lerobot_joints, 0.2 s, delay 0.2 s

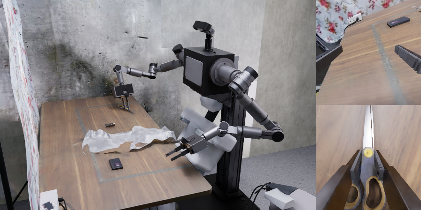R joints 144 -40 -115 -58 71 114 -110, 376 -502 22, -11 34 -94, 96 28 -1, 21. L joints -48 -74 113 -140 48 38 -29, 396 398 90, 93 0 -37, -12 -95 -30, 92. Camera 909 1611 836, -32 -88 -34, -94 35 0
{"right_j1.pos": 144.5, "right_j2.pos": -39.9, "right_j3.pos": -115.3, "right_j4.pos": -58.4, "right_j5.pos": 71.0, "right_j6.pos": 114.1, "right_j7.pos": -109.7, "right_grip.pos": 23, "left_j1.pos": -47.6, "left_j2.pos": -74.0, "left_j3.pos": 112.7, "left_j4.pos": -139.7, "left_j5.pos": 47.7, "left_j6.pos": 37.7, "left_j7.pos": -29.1, "left_grip.pos": 100}

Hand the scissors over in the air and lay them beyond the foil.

{"right_j1.pos": 148.3, "right_j2.pos": -38.8, "right_j3.pos": -114.0, "right_j4.pos": -61.0, "right_j5.pos": 71.9, "right_j6.pos": 119.7, "right_j7.pos": -106.7, "right_grip.pos": 0, "left_j1.pos": -47.6, "left_j2.pos": -74.0, "left_j3.pos": 112.7, "left_j4.pos": -139.7, "left_j5.pos": 47.7, "left_j6.pos": 37.7, "left_j7.pos": -29.1, "left_grip.pos": 100}
